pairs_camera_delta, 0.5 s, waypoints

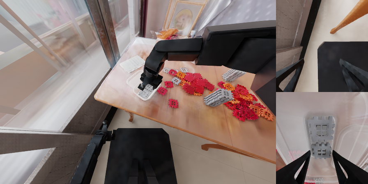R 73 -39 484, 1 51 86, -79 -53 32, 61. L -242 332 635, 0 22 97, 100 1 0, 99. Base. Camera 422, 0 -50 -86

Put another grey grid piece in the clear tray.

R: position x=+10 y=-39 z=-47 rotation rx=+0.2 ry=-0.3 rz=-0.3 grip=+14 | L: position x=+0 y=+0 z=+0 rotation rx=+0.1 ry=-0.1 rz=+0.1 | base forward=+0 left=+0 turn_left=+0.1
